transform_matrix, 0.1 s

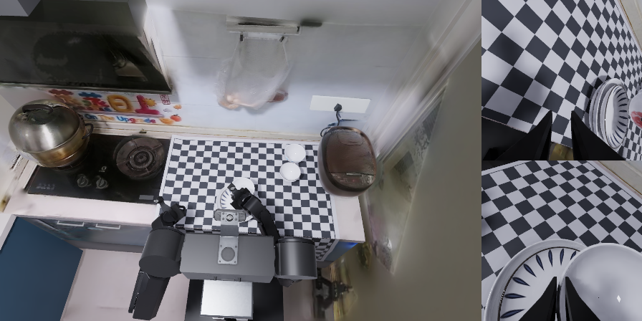R 358 21 130, 55 53 -64, 76 -63 14, 8. L 275 251 124, 65 -24 -72, 40 -69 60, 19. Camera -192 -45 1345, 52 3 -85, 6 -100 0
right matrix: 0.328 0.765 0.554 0.358 0.567 -0.629 0.532 0.021 0.756 0.139 -0.640 0.130; gripper: 0.008
left matrix: 0.643 0.403 0.651 0.275 0.680 -0.692 -0.242 0.251 0.353 0.598 -0.719 0.124; gripper: 0.019

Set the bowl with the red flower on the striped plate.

right matrix: 0.292 0.792 0.536 0.324 0.571 -0.594 0.567 0.035 0.767 0.140 -0.626 0.136; gripper: 0.000
left matrix: 0.642 0.403 0.652 0.276 0.680 -0.693 -0.242 0.252 0.354 0.598 -0.718 0.124; gripper: 0.020
